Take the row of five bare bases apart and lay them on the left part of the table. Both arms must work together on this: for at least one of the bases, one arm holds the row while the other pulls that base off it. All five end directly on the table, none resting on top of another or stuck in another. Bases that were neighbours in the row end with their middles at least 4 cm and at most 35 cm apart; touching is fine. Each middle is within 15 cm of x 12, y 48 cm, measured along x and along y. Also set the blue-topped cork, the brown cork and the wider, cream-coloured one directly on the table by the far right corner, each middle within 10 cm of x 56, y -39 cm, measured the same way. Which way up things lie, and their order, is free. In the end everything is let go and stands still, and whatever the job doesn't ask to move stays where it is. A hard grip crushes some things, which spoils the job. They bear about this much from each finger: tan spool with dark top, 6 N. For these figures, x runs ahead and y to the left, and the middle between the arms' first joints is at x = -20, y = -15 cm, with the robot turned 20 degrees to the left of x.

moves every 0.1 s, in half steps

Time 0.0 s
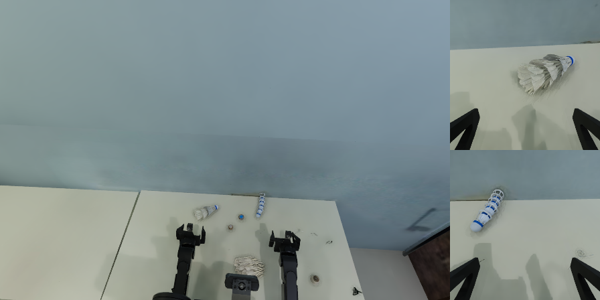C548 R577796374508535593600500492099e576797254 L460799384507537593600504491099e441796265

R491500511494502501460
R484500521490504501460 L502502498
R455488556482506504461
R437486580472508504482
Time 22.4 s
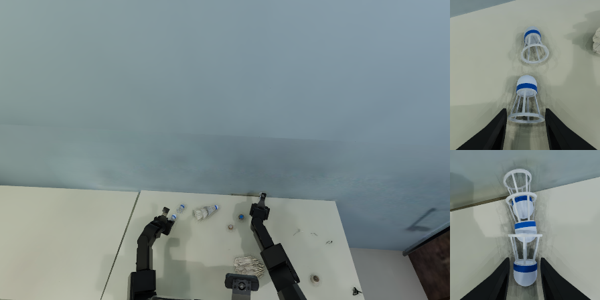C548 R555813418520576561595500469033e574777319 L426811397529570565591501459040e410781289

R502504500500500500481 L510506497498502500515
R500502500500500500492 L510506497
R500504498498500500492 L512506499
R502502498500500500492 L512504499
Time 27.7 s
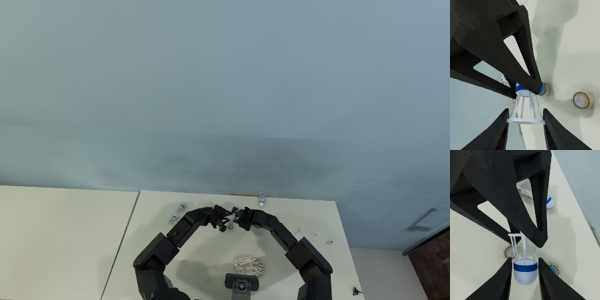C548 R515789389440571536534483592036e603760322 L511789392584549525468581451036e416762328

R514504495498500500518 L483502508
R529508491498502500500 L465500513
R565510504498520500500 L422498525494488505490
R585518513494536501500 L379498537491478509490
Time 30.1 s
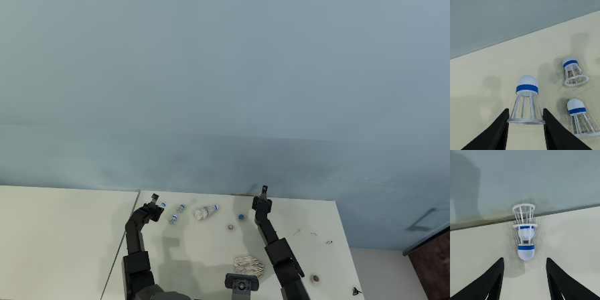C548 R556803423516576563597500476045e578772323 L412800410530570565591501458036e406773303

R500504498 L496518496
L496506496
L498504498
L496504498
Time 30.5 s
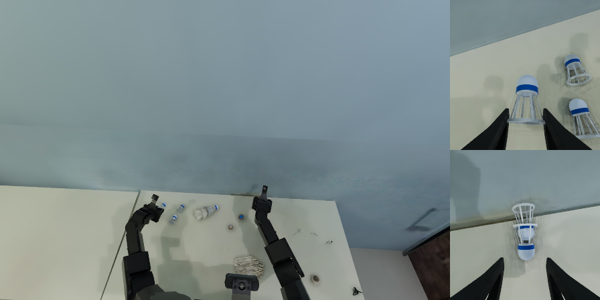C548 R556803423515576563597500476045e578772323 L412802410530570565591500458036e407773303

L498504496
L498502496
hold
hold
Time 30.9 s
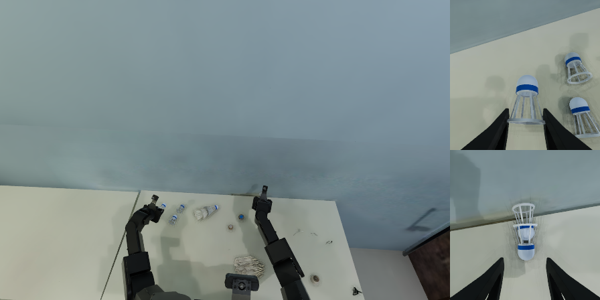C548 R556803423515576563597500476045e578772323 L412802410530570564591500458036e407773303

L498496500
hold
L498496500
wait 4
R503506516500496500500
R509512529500494500500
R516532527 L500512500
R514536527502498498500 L500524500
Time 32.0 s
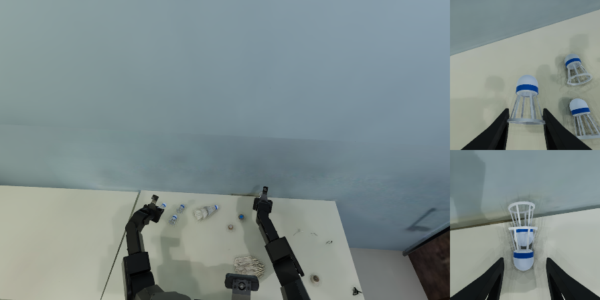C548 R558810425513577563598500479045e578771324 L412802410530569566591501458036e407773303

R503534516 L498544498
R505530506 L498560496
R501508508 L499554494
R499498506 L499540494
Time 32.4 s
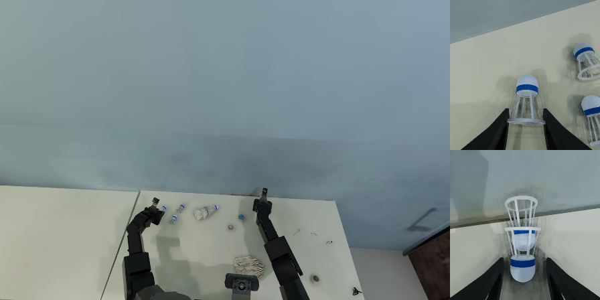C548 R558815426513576563598500479045e577771324 L411810410529570566591501458036e407773303

R500498504498500500468 L502520496498500500521
R500498504498500500468 L502512496498500500521
R500496504500500498481 L502508498498500500515
R503490508502500498493 L502506500
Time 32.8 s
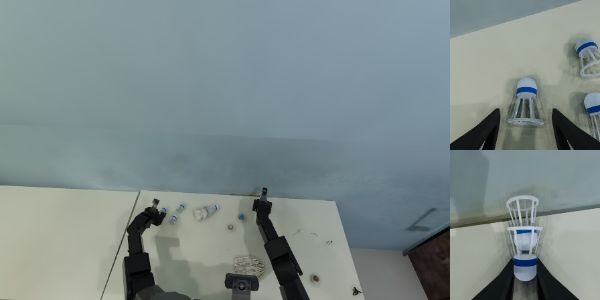C548 R558815426513577563598500479021e577771325 L411811410529570565591501458055e407773303

R503490506500500498493 L504504500
R500492504500500498493 L504504500
R501492506 L504504502
R499490508508498497490 L504486502
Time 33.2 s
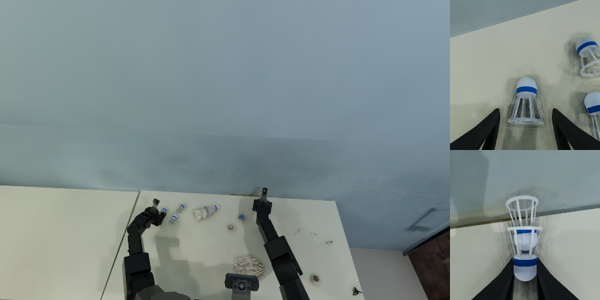C548 R558814427513576563598500479021e577771324 L411812409529571564591501458055e407773303

R501490512516498495490 L504466500
R501490508524500494490 L514412505504508502500
R500496498528500494490 L523370506507516507500
R496486496534500493490 L547376506512536519507
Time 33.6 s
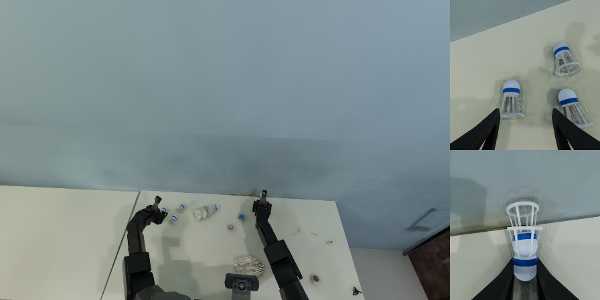C548 R558814428516563576598500480021e576774321 L417802407533575558586501450057e406772304

R498474498537500491490 L565396504515552529507
R495460492537498491490 L576424499515558533500
R495450484538498493490 L582444497515560533500
R486430457524494496490 L584458493517558533500
